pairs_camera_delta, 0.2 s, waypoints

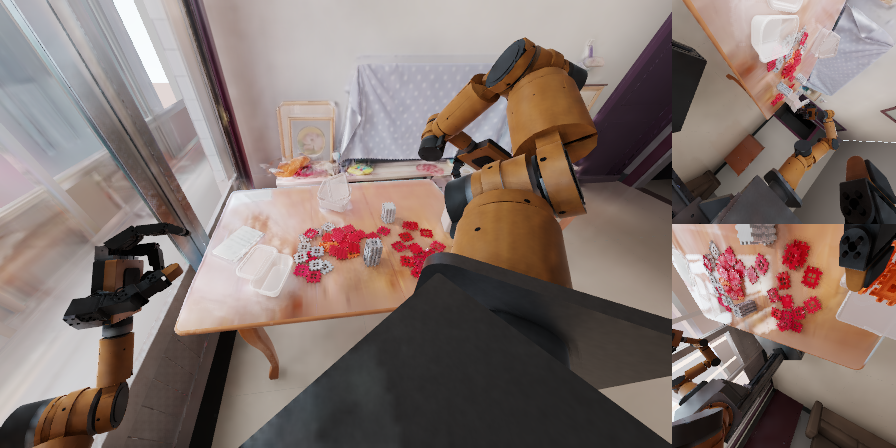R 541 -126 862, -33 93 16, -86 -37 35, 69, tips -94 -71 152, -117 -142 155, -92 -160 152, -38 -90 42, -19 -109 35. L -335 65 463, 97 -19 18, -26 -71 65, 69, tips -93 70 152, -117 143 154, -92 160 151, -37 91 42, -18 109 35. Base. Head -38 42. Camera 686, 0 -75 -66

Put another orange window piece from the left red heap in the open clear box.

R: position x=+0 y=-8 z=-8 grip=-1 thumb thumb_x=+0 thumb_y=+0 thumb_z=+0 index index_x=+0 index_y=+0 index_z=+0 middle middle_x=-1 middle_y=-1 middle_z=+0 ring ring_x=+0 ring_y=+0 ring_z=+1 little little_x=+0 little_y=+0 little_z=+0 | L: position x=+0 y=+0 z=+0 grip=-1 thumb thumb_x=+0 thumb_y=+0 thumb_z=+0 index index_x=+0 index_y=+0 index_z=+0 middle middle_x=+0 middle_y=+0 middle_z=+0 ring ring_x=+0 ring_y=+0 ring_z=+0 little little_x=+0 little_y=+0 little_z=+0 | base forward=+0 left=+0 turn_left=+0.0 | head pan=+0.1 tilt=+0.0
